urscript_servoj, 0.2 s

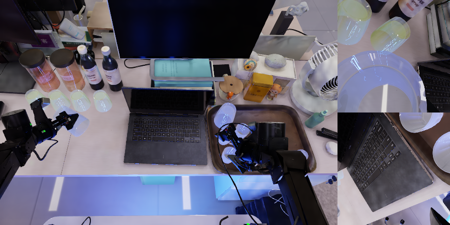R joints -2 62 52 -46 -27 54, 274 -229 164, 48 43 -77, -56 -53 -64, 87. L joints 16 80 47 -7 34 -17, 388 304 136, 73 -39 -56, 1 -81 58, 67. Camera -4 -29 847, 51 -3 -86, -1 -100 2
servoj([-0.0272, 1.0815, 0.9044, -0.8071, -0.4726, 0.9345]) # right
rq_move(0) # right
servoj([0.2718, 1.4043, 0.8212, -0.1164, 0.6011, -0.2960]) # left
rq_move(60) # left

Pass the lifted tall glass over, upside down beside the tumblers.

servoj([-0.0843, 1.1801, 1.0060, -0.9791, -0.4142, 0.8324]) # right
rq_move(1) # right
servoj([0.3157, 1.4492, 0.8742, -0.1099, 0.5285, -0.1854]) # left
rq_move(182) # left
